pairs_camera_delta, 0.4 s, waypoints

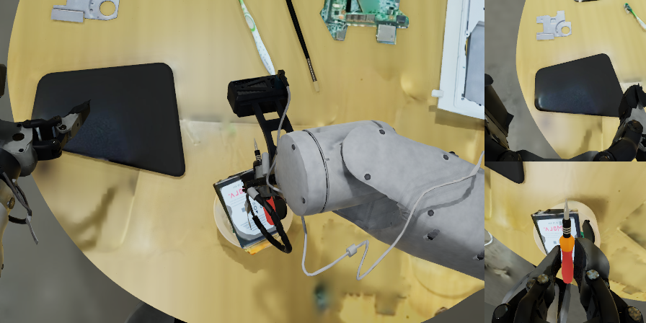R 30 24 722, -25 7 97, 95 -19 26, 13. L -256 -81 655, 11 -72 68, 99 14 -1, 120. Camera 851, 0 -12 -99

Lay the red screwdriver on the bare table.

R: position x=+30 y=-51 z=+16 rotation rx=-1.7 ry=+9.7 rz=-0.5 grip=-13
